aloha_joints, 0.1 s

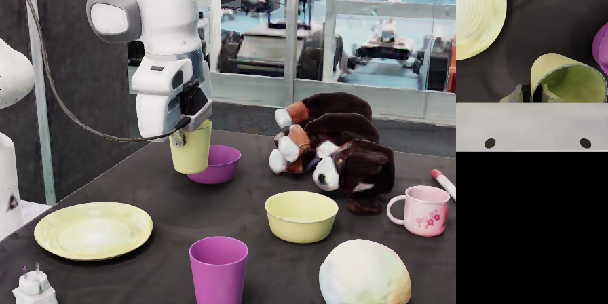R joints 0 -23 -1 -149 8 129 39, 407 11 145, 0 11 -99, -1 99 11, 2. Camera 844 -886 482, -35 87 -34, 93 37 0
[0.008, -0.394, -0.020, -2.604, 0.147, 2.248, 0.680, 0.03]

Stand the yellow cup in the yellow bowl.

[0.005, -0.288, -0.024, -2.488, 0.148, 2.233, 0.674, 0.00]
